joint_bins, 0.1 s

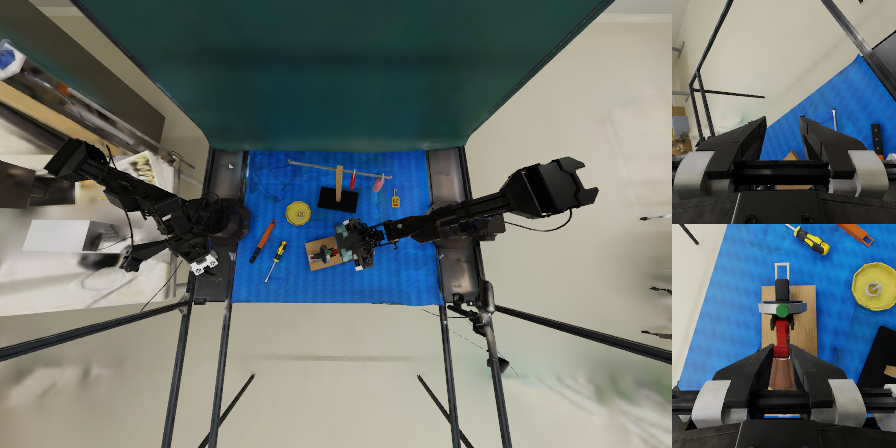R joints 15 2 22 2 31 -3, -115 -17 171, -15 56 -81, 96 26 0, 14. L joints -24 -53 49 139 -63 -64, -193 330 277, -74 -22 -64, 38 65 -66, 31. Camera -158 7 802, 20 0 -98, 1 -100 0

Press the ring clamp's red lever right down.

128 129 131 129 124 127 7 128 128 128 128 128 128 129
